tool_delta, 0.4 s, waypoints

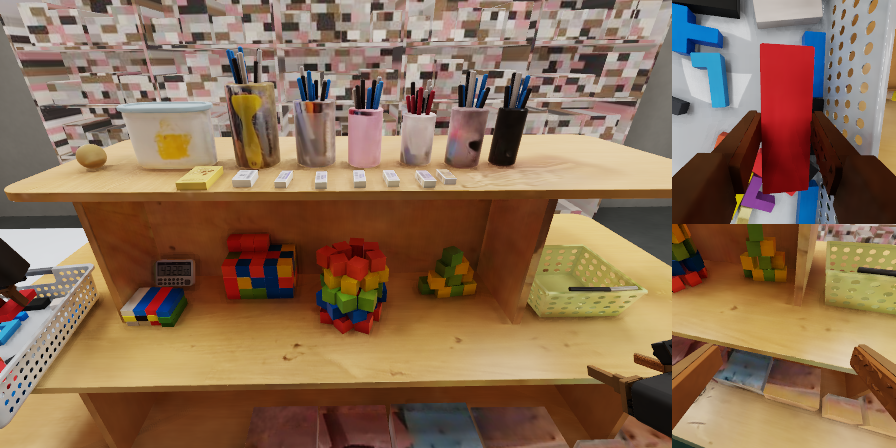R 381 371 295, -21 47 86, 97 0 24, 72. L -584 378 445, 8 95 29, 97 -14 19, 24. Base. Camera 482, 0 46 89, 100 1 0

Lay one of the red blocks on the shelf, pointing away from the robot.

R500500500500500500500 L448633487498500505495 B500500500
